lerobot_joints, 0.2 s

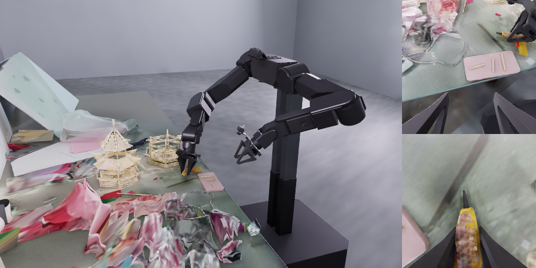R joints -57 -5 83 -57 -59 -13 57, 505 145 16, 26 29 -92, 75 -66 0, 27. L joints -11 -83 -25 126 73 25 -16, 339 346 142, 71 -20 -67, -28 -96 0, 58. Camera 997 1682 791, -33 -88 -34, -94 35 0
{"right_j1.pos": -56.9, "right_j2.pos": -4.6, "right_j3.pos": 82.5, "right_j4.pos": -56.8, "right_j5.pos": -58.9, "right_j6.pos": -13.3, "right_j7.pos": 57.0, "right_grip.pos": 27, "left_j1.pos": -10.7, "left_j2.pos": -83.2, "left_j3.pos": -24.5, "left_j4.pos": 126.4, "left_j5.pos": 73.0, "left_j6.pos": 25.1, "left_j7.pos": -16.5, "left_grip.pos": 58}

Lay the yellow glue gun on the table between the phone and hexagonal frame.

{"right_j1.pos": -56.9, "right_j2.pos": -4.6, "right_j3.pos": 82.6, "right_j4.pos": -56.8, "right_j5.pos": -58.9, "right_j6.pos": -13.3, "right_j7.pos": 57.0, "right_grip.pos": 13, "left_j1.pos": -10.7, "left_j2.pos": -83.2, "left_j3.pos": -24.5, "left_j4.pos": 126.4, "left_j5.pos": 73.0, "left_j6.pos": 25.1, "left_j7.pos": -16.5, "left_grip.pos": 59}
